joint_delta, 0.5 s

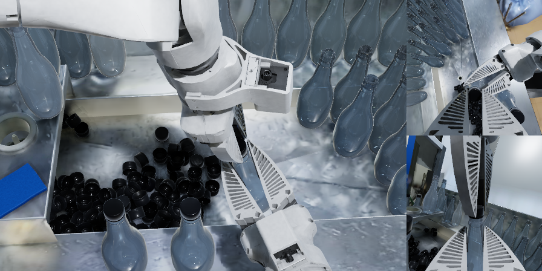R joints -106 -39 -36 -115 1 7 -31, 496 -66 268, 96 29 -2, 28 -91 30, 35. L joints -19 28 103 -113 -51 59 -34, 477 -56 327, 17 -24 -96, -95 23 -23, 27. Camera 20 17 981, 59 -3 -81, -6 -100 0

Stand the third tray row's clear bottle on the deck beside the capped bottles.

R500501499506499505499465 L446491595494638330420494
